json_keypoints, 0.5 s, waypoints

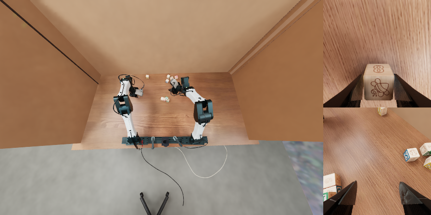R 500 -67 109, 44 62 -65, 82 -57 1, 60. L 458 288 20, -5 -19 -98, -97 22 1, 40. Camera 27 36 906, 32 -1 -95, -1 -100 1
{"right": {"points": [446.8, -141.7, 186.5, 466.8, -44.2, 108.6, 532.2, -89.4, 109.4]}, "left": {"points": [463.6, 311.5, 137.6, 428.1, 295.0, 20.2, 486.9, 281.5, 19.8]}}

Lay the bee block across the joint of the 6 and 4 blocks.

{"right": {"points": [503.5, -165.9, 179.8, 554.5, -81.8, 102.1, 598.7, -139.3, 102.8]}, "left": {"points": [463.8, 311.5, 137.6, 429.4, 294.7, 20.2, 485.7, 281.8, 19.8]}}
